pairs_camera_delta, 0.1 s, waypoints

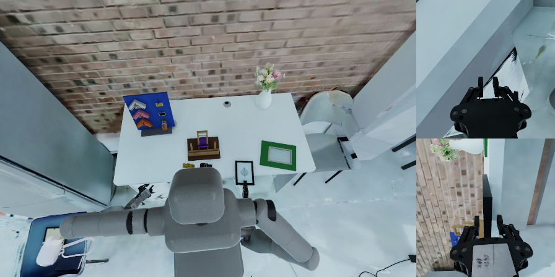R 213 265 1234, 4 -88 48, 2 48 88, 32. L -365 298 1342, 40 -52 75, 69 71 13, 18. Camera 1220, -1 -47 -88

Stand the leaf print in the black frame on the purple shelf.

R: position x=+0 y=-8 z=+3 rotation rx=+0.1 ry=-0.1 rz=+0.3 grip=-1 | L: position x=+0 y=+0 z=+0 rotation rx=+0.1 ry=-0.1 rz=-0.1 grip=+2
